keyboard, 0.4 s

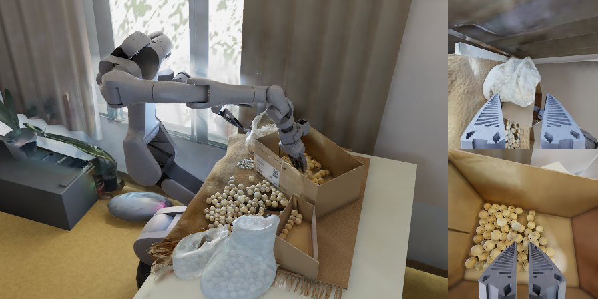R 316 1151 1548, 33 93 17, 63 -8 -77, 29. L 99 1058 1807, 88 37 -30, 34 -93 -15, 119. Camera 1232, 0 56 83, 100 0 0

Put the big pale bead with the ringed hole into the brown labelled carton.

R> a26 r65 s20 i5 e6 l2 z2
